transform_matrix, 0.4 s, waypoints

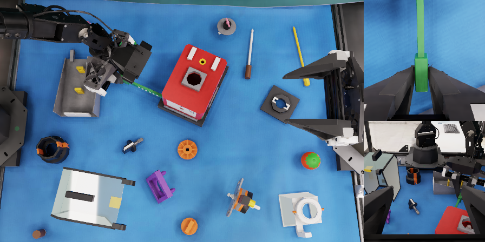R 2 -181 292, 1 100 -1, 100 -1 3, 68. L 126 144 41, -11 -22 -97, -91 41 1, 11. Camera -153 3 790, 22 -1 -97, 1 -100 1
right matrix: -0.026 1.000 0.007 0.002 0.015 -0.007 1.000 -0.181 1.000 0.026 -0.015 0.292; gripper: 0.068
left matrix: -0.392 -0.913 -0.113 0.126 -0.886 0.407 -0.222 0.144 0.248 0.013 -0.969 0.041; gripper: 0.011

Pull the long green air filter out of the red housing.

right matrix: -0.025 1.000 0.007 0.002 0.013 -0.007 1.000 -0.181 1.000 0.025 -0.013 0.293
left matrix: -0.400 -0.910 -0.111 0.134 -0.880 0.415 -0.232 0.161 0.257 0.005 -0.966 0.042; gripper: 0.000
